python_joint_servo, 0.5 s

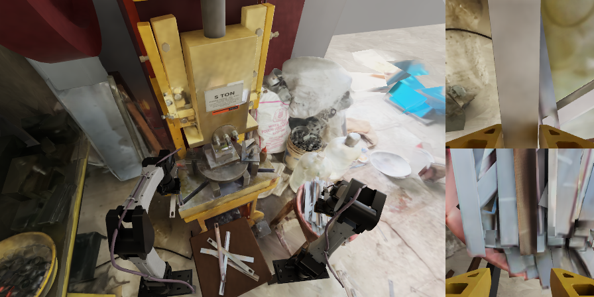R joints -44 115 57 -28 1 -18, 236 -503 652, 5 -5 -100, -43 -90 2, 38. L joints -5 102 86 -72 1 -5, 333 246 839, 3 -1 -100, 0 -100 1, 21. Camera -64 29 1603, 64 -4 -77, -9 -100 -3
right.servo_j([-0.772, 2.013, 0.991, -0.481, 0.010, -0.322])
right.gripper.move(0.038)
left.servo_j([-0.090, 1.779, 1.499, -1.264, 0.011, -0.083])
left.gripper.move(0.021)

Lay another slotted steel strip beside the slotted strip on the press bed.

left.servo_j([-0.097, 2.049, 1.745, -1.282, 0.015, -0.308])
left.gripper.move(0.000)
